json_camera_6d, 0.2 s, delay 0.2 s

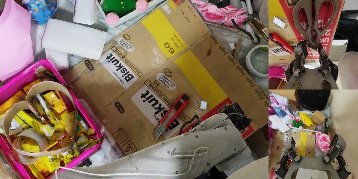R 180 -256 753, -51 -54 67, 77 -63 8, 121. L 184 146 924, 2 15 99, 52 84 -14, 34. Camera 968, 0 -17 -99
{"right": {"position": [0.180, -0.256, 0.753], "rotation": [-0.375, -0.557, -0.741, 0.774, -0.628, 0.081], "gripper": 0.121}, "left": {"position": [0.184, 0.146, 0.924], "rotation": [0.852, -0.520, 0.068, 0.524, 0.840, -0.140], "gripper": 0.034}}

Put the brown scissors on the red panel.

{"right": {"position": [0.180, -0.256, 0.753], "rotation": [-0.375, -0.557, -0.741, 0.774, -0.628, 0.081], "gripper": 0.121}, "left": {"position": [0.185, 0.148, 0.932], "rotation": [0.853, -0.518, 0.066, 0.522, 0.841, -0.142], "gripper": 0.017}}
